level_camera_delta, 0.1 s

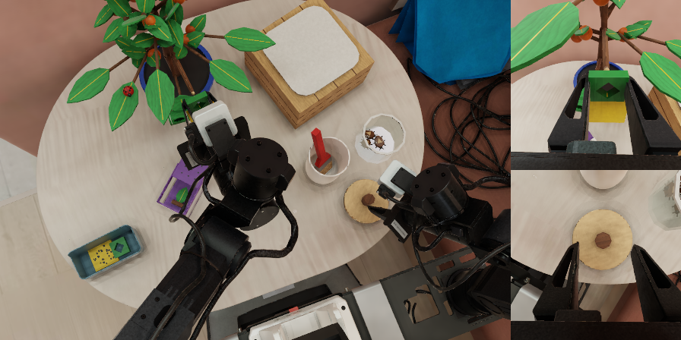R 227 805 129, -42 84 35, 64 0 77, 43. L -79 637 237, -43 26 86, 90 0 45, 31. Camera 910, 0 98 22, 100 0 0

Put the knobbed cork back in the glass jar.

R499506501500500500501 L499499502500501499485
